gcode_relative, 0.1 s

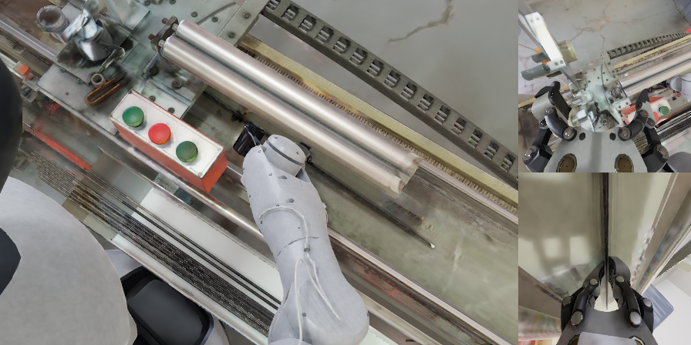R 505 -39 16, 45 6 -89, 88 10 46, 5. L 456 348 408, 77 -23 -59, -26 -97 3, 121. Camera 186 -206 1052, 22 20 -96, 67 -74 0

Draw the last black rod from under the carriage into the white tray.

T1 G91 G1 X0.7 Y-12.7 Z2.2 A0.0 B0.0 C0.0 S0.0
